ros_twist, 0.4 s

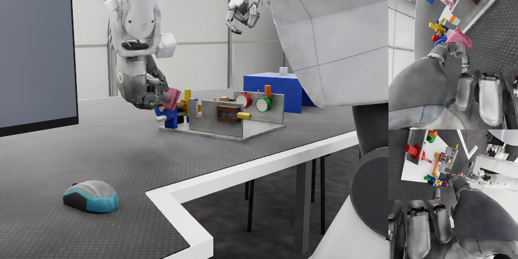R 460 -213 266, -51 41 -75, -85 -16 50, 26, tips -51 -79 195, -48 -112 195, -28 -79 94, -8 -80 88, 11 -86 81. L 379 197 115, 1 -91 -42, 6 42 -91, 19, tips -47 85 188, -47 115 190, -26 85 90, -5 87 85, 13 92 75. Camera -397 926 251, 67 -72 -20, -73 -68 0

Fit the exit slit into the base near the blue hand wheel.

right_twist: {linear: {x: 0.000, y: 0.000, z: 0.000}, angular: {x: 0.00, y: 0.00, z: 0.00}}
right_gripper: {position: 0.028}
right_thumb: {thumb_x: 0.000, thumb_y: 0.000, thumb_z: 0.000}
right_index: {index_x: 0.000, index_y: 0.000, index_z: 0.000}
right_middle: {middle_x: 0.000, middle_y: 0.000, middle_z: 0.000}
right_ring: {ring_x: 0.000, ring_y: 0.000, ring_z: 0.000}
right_little: {little_x: 0.000, little_y: 0.000, little_z: 0.000}
left_twist: {linear: {x: 0.010, y: -0.052, z: 0.009}, angular: {x: -0.19, y: 0.02, z: 0.05}}
left_gripper: {position: 0.002}
left_thumb: {thumb_x: 0.000, thumb_y: 0.000, thumb_z: 0.000}
left_index: {index_x: 0.000, index_y: 0.000, index_z: 0.000}
left_middle: {middle_x: 0.000, middle_y: 0.000, middle_z: 0.000}
left_ring: {ring_x: 0.000, ring_y: 0.000, ring_z: 0.000}
left_little: {little_x: 0.000, little_y: 0.000, little_z: 0.000}
